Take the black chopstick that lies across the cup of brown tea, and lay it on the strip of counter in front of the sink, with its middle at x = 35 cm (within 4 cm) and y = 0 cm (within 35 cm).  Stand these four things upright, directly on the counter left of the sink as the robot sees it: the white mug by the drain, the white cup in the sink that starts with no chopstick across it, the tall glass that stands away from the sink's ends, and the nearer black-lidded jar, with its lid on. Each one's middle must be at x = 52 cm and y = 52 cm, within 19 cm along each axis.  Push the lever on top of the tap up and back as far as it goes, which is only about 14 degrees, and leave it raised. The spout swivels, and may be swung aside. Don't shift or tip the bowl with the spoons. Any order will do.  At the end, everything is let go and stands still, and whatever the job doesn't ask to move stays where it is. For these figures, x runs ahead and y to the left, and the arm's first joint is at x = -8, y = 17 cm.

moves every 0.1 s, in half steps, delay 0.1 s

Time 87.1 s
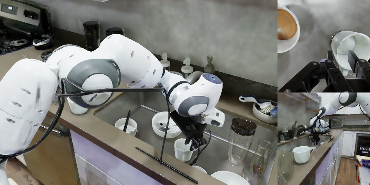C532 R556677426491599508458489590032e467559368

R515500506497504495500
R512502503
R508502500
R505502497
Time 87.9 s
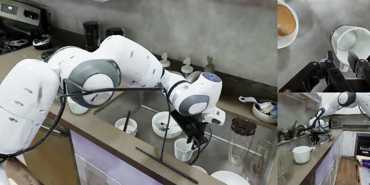C532 R559677427494600508460491591032e468560370

hold
R498520499
R496540501
R495558503
R494568505
R494562507
R496552507
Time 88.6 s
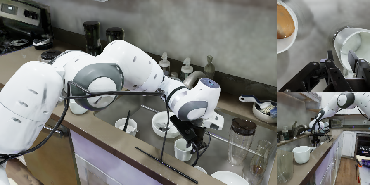C532 R558684426494600506460492591032e469563371

R497536510
R497526510
R499516510
R499512510
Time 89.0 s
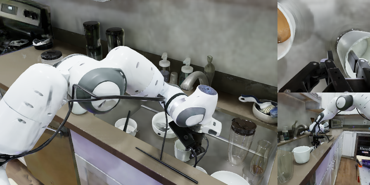C532 R558690426494600506460493591032e470566372

R499508510
R497506510
R497504510504500501468
R497504510504500501468
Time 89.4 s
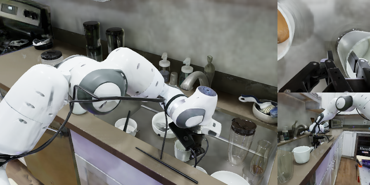C532 R558691426495600506460493591030e471567373

R497502510504500501472
R497502510504500501482
R498502506504500501491
R499502504504500501492
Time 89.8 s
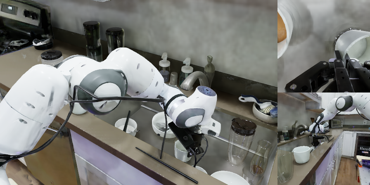C532 R558692427495600506459492591008e471567373

R499502504504500501493
R499502504
hold
hold
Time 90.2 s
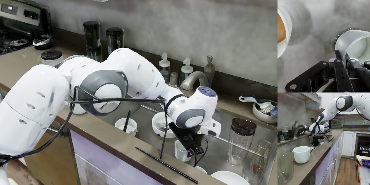C532 R558692427494600507460491591008e471567372

hold
R496476501
R492452498
R487424496
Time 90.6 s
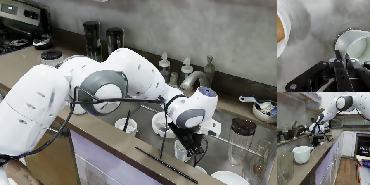C532 R558692428494600508460491591008e471567372

R479396494
R472386490
R465390485
R461406482
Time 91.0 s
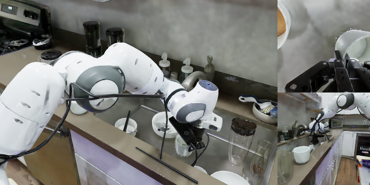C532 R558683430496599510459489591008e469563371

R463420478495500503493
R467442478493500502493
R473456477493500504493
R478466477493500504493
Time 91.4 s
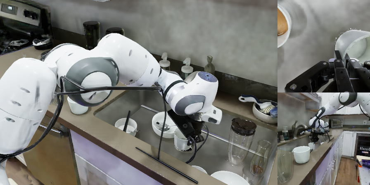C532 R556676430495599511459488590008e466558369

R482468478493500502493
R483468478493500502493
R483468478493500502493
R487470480494500500493
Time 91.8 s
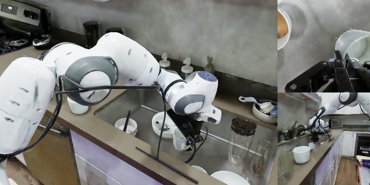C532 R555675429494599510459488590008e466557369

R490476485
R495488490
R495498496
R500506500
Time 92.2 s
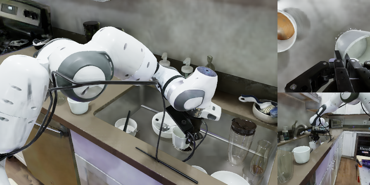C532 R553671427494600508459490591008e464554368

R502508501
R506506502
R508504502
R507502504
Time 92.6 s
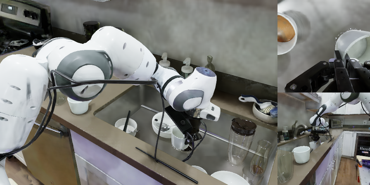C532 R553671427494600507459491591008e463554368

R507504504
R507504504
R507502504
R507502504
R489492516
R471480527
R448466541
R432452547
R420444545
R411440538
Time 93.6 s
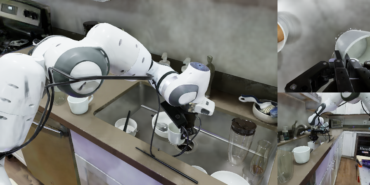C532 R548668433495600507459491591008e460552369

R407440533
R406442528
R405444526
R403444525
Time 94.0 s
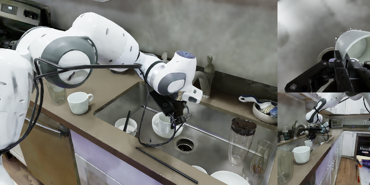C532 R537661441496600508459491591008e454547369

R403446525501500504493
R403446525
R403446525
R403446525
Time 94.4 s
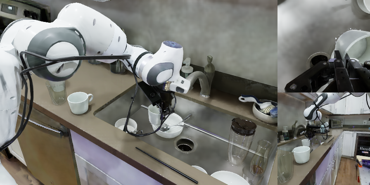C532 R526654448496600509459490591008e448542367

R403446525
R403446525
R405448524499500502493
R407448525
